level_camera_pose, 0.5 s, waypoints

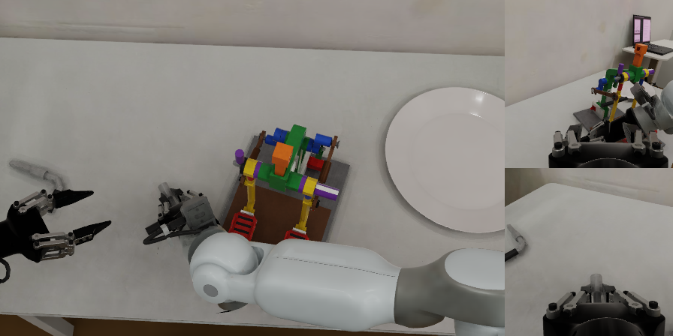R -157 1043 427, -40 66 64, 86 4 50, 19. L -236 851 323, 80 37 47, 55 -16 -82, 63. Camera 1092, 0 91 42, 100 0 0
R461761357460566564586504550019 L441713331580537547555484418063

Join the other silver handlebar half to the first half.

R462757355459566563586505551000 L441713331580538547555487417064
